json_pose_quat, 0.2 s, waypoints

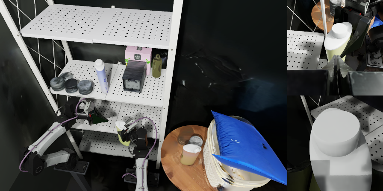R 191 -74 208, 56 83 -5, 83 -56 -2, 48. L 181 13 306, 13 -99 -9, -99 -13 0, 0. Camera -445 -310 1234, 67 11 -73, 16 -99 0
{"right": {"position": [0.191, -0.074, 0.208], "rotation": [0.329, -0.644, -0.333, -0.605], "gripper": 0.048}, "left": {"position": [0.181, 0.013, 0.306], "rotation": [0.445, 0.553, -0.488, 0.508], "gripper": 0.000}}

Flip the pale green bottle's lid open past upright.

{"right": {"position": [0.192, -0.074, 0.210], "rotation": [0.327, -0.643, -0.332, -0.607], "gripper": 0.004}, "left": {"position": [0.180, 0.013, 0.306], "rotation": [0.445, 0.554, -0.487, 0.508]}}
